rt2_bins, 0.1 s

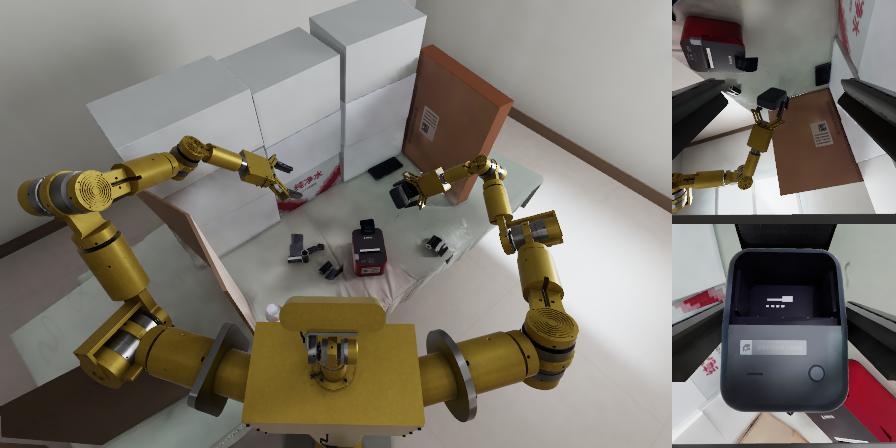R 708 -243 141, 29 56 -78, -66 -48 -58, 84. L 562 139 382, 35 -56 -75, 92 35 17, 90. Camera -193 -15 1255, 56 2 -83, 2 -100 -1

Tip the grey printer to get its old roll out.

0 125 130 123 122 127 132 135 128 128 128 128 128 128 0
